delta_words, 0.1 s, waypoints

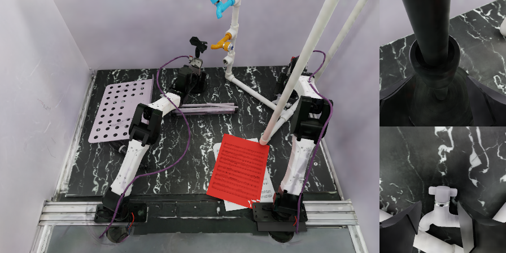R 436 912 732, 8 83 55, 95 9 -28, 49. L 24 895 831, 42 27 86, 90 1 -44, 66. Camera 949, -2 86 52, 100 2 0

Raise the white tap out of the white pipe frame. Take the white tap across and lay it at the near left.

R right 2 down 18 near 1 tipnear 2 cw 1 tipleft 1 open 1 L left 2 down 5 near 1 tipaway 0 open 1
